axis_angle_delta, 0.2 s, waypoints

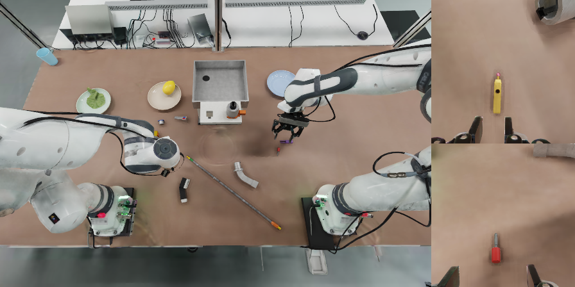R 293 -318 66, -55 11 -83, 26 96 -4, 68. L 161 245 64, 8 19 -98, 93 -37 0, 22. Camera -54 20 937, 35 1 -94, -1 -100 -1

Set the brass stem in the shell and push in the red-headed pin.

right position: -0.3 0.3 -1.0; rotation: 0.65 0.44 0.62 1.7; gripper: 6.8
left position: 0.0 0.1 0.0; rotation: 0.65 -0.24 -0.72 0.4; gripper: 2.2
